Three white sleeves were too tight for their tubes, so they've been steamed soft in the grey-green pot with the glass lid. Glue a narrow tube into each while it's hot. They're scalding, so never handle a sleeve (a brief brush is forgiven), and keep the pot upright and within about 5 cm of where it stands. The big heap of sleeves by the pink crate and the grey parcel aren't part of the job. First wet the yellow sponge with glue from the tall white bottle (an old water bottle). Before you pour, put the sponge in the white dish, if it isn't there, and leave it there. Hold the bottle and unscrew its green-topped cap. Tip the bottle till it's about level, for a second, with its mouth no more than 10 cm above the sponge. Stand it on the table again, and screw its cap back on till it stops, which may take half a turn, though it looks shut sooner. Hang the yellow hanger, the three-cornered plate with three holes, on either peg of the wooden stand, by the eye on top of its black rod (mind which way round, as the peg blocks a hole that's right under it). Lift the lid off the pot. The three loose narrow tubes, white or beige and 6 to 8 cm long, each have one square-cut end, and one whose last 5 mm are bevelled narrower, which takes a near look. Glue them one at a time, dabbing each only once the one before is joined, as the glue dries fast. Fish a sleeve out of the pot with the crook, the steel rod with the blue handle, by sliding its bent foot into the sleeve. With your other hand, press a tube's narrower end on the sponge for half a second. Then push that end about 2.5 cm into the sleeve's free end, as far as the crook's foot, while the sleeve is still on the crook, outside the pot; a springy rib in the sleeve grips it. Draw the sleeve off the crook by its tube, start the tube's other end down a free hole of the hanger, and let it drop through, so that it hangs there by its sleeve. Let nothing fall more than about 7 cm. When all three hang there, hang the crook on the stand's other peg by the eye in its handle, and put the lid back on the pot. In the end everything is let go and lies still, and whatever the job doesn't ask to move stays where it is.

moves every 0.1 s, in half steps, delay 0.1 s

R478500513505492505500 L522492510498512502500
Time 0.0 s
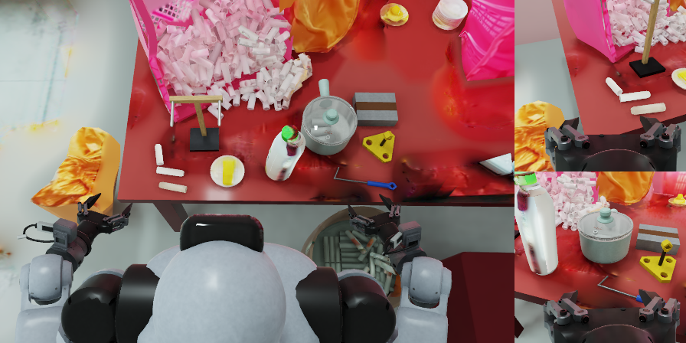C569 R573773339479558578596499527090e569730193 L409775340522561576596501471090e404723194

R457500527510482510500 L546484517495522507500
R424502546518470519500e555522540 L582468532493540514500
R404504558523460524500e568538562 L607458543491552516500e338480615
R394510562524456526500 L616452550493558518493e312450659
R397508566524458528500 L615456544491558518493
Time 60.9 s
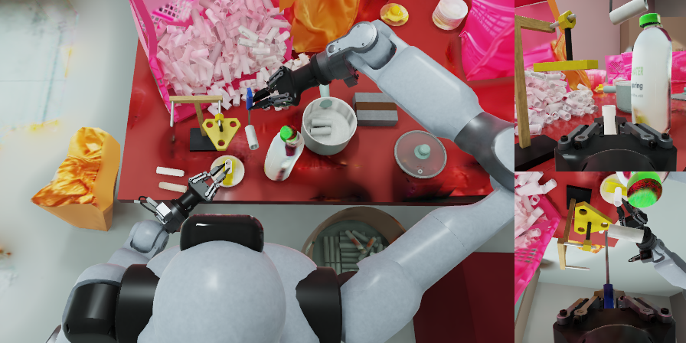C569 R496718376419557486521507403014e610661314 L484788369571499570570501429016e398756237

L502512500
L500512498
L500500500
L500500500500500500490
hold
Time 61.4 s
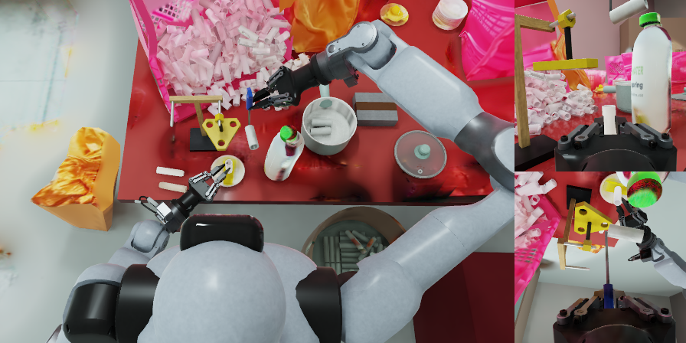C569 R496718376419557486521507403014e610661314 L484788369571498570570501429016e398757238

L500504500
hold
hold
L500490500
L500476500
L504446491507506507490
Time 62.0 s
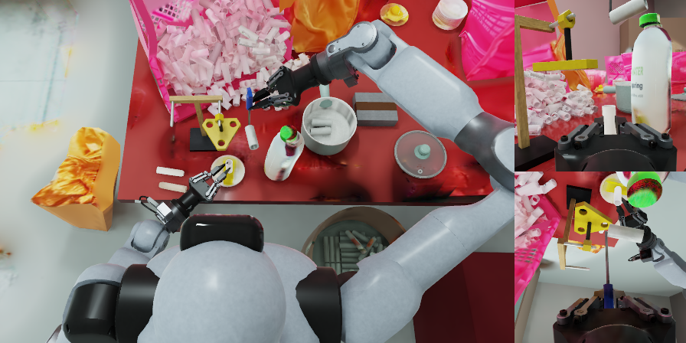C569 R496718376419557486521507403014e610661314 L484787369571499570570501429016e397756238

L507424484513510514490
L516420468526518527490
L524426456534526538490
L525432454537528541490
L528432456537530539490
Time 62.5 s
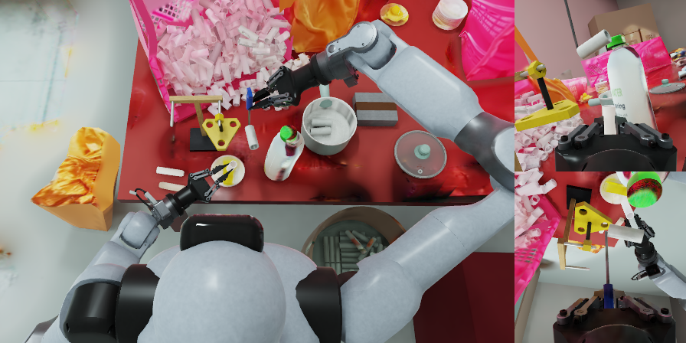C569 R496718376419557486521507403014e610661314 L488771361582506557552535422016e386749240

L530432457536534538490
L529432463538536537490
L531436471538538535490e466484562
L534438475535540534490e472490575
L533438481535542532490
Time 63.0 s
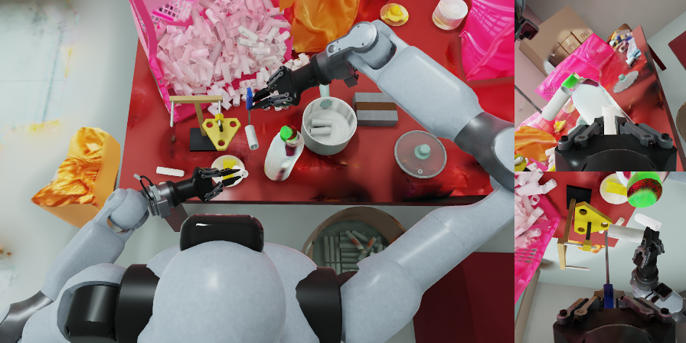C569 R496718376419557486521507403014e610661314 L496758351592521532509569428016e376743253

L535440483533544532490
L534444485533544532490
L534442485535546530490
L534442485533546530490
L534442489533544530490
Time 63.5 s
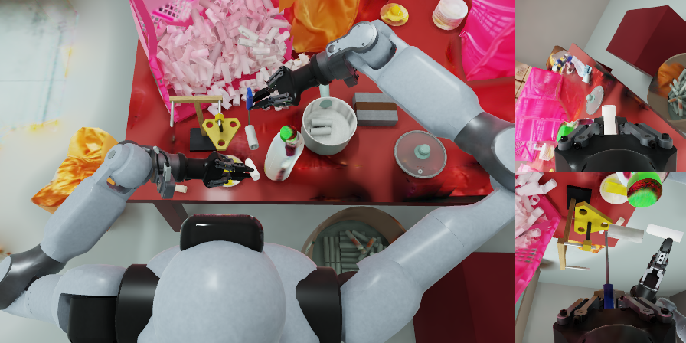C569 R496718376419557486521507403014e610661314 L503747346591541506467581451016e374741277

L522462506522528518490
L507482523509512506490
L497500517
L501498506
hold
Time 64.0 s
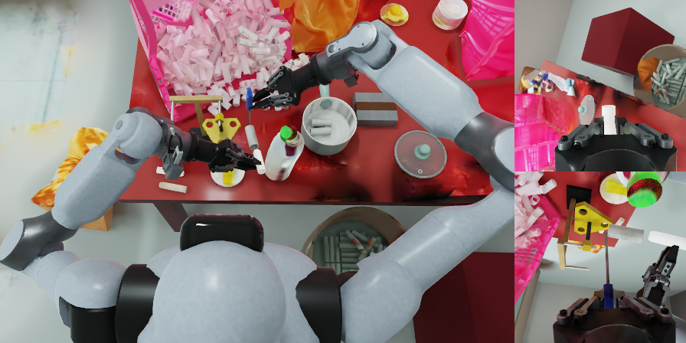C569 R496718376419557486521507403014e610661314 L506741348586551497451581468016e379739296

hold
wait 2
L496496501
L490492502498500498490
L490496510
L491504518
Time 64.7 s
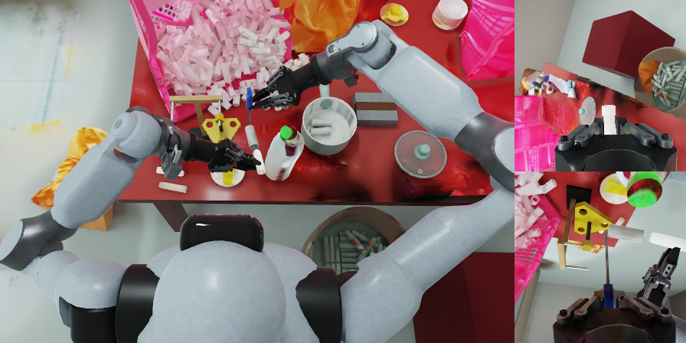C569 R496718376419557486521507403014e610661314 L506741348586550496451581468016e379739296

L493506518
L497504515
L497498515
L497494515e495486513
L497496517e492486512
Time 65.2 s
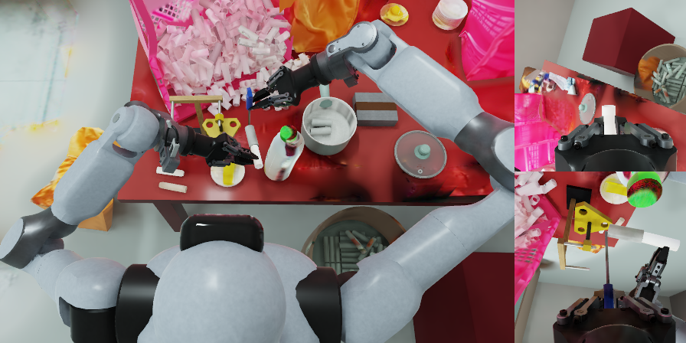C569 R496718376419557486521507403014e610661314 L505741352586550496451581468016e379739297

L495502517
L494504520
L496504519
L496504519
L496506519
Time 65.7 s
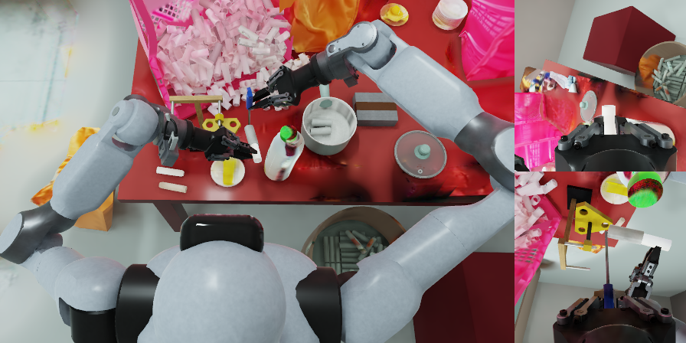C569 R496718377419557487521507403014e610661314 L504741356586550496451581468016e379737299

L497504513
L499502506
L499500504
L499500504
L498500502
L498502502
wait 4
L501494485
L504486469
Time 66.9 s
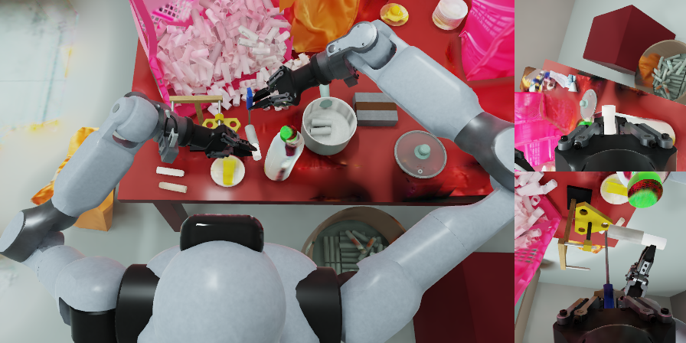C569 R496718377419557486521507403014e610661314 L504742357586550496451581468016e379737300

L512480447
R501502504 L517478431
R501502504 L510484449523500501490
L503492473546496503490
L498496488558494503490
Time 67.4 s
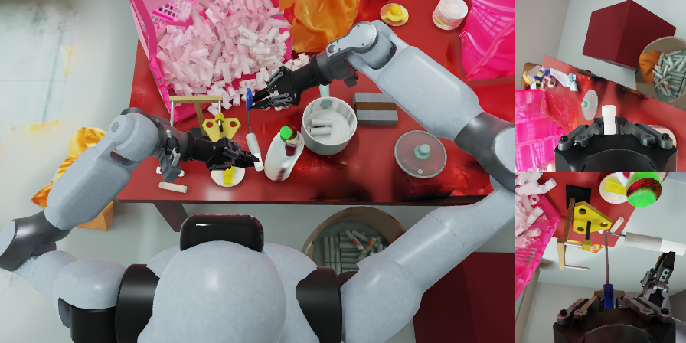C569 R496718376419556486521507403014e610661314 L505739349585552505451583475016e376737293

L497496496562494502490
R502506500 L495494505562494504490
R501506496 L493496507562494504490
R501508494 L490500520560492506490
R500508492 L488508529559492510490
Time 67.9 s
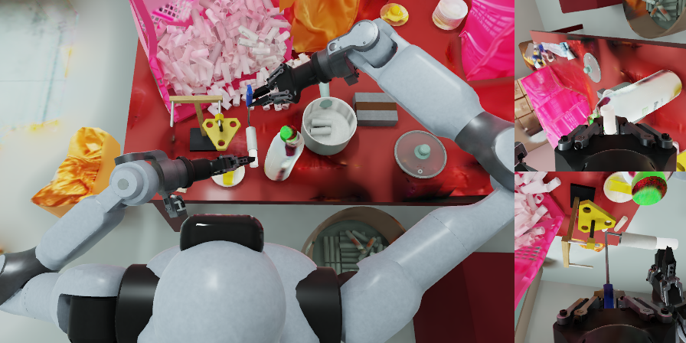C569 R496717378418556488520508402014e610661314 L501742353580545539445582519017e372739275

R500510490 L482518553557490519490
R500510490 L479532566554488524490
R500508490 L469542580549482531490
R500508490496498499485 L464554585542478536490
R498504490496498499483 L470544572537474539490
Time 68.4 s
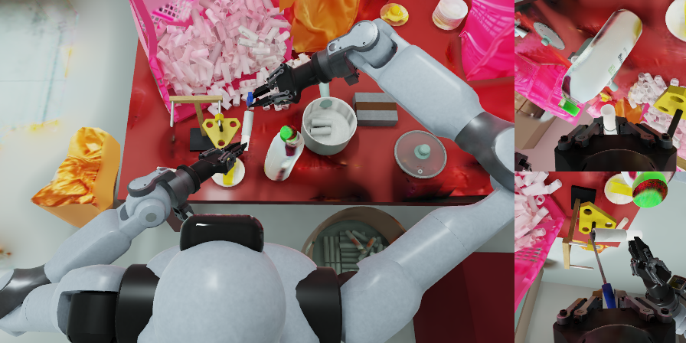C569 R496718378418557488520509402019e610661314 L495750369565535567426549546017e374742267

R498500490496498501480 L473538557535470542490
R498496490498498500479 L483526536533468542490
R498496488498498500478 L483528526531464543490
R496494489498498502477 L487526517529462541490e581560516
R496494489 L488524513527462543490
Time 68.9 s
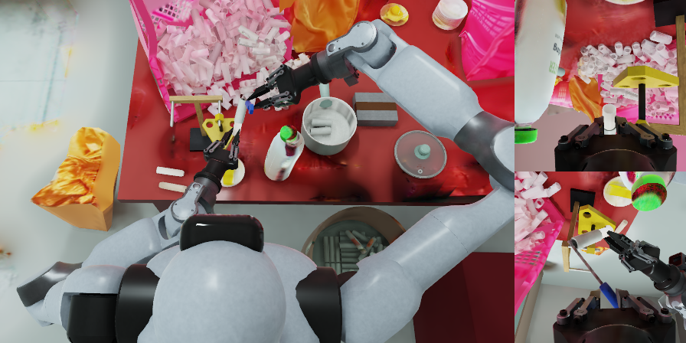C569 R496719378419557488520508402024e609661314 L490754381531525592405504531016e387753273

R498494488 L491524516527464543490
R498494488 L490526520527464543490e570528555
R498494490 L491532535516476529490e538506568
R498492490 L494534548506488517490
R497492496500498500480 L495520544501496506490
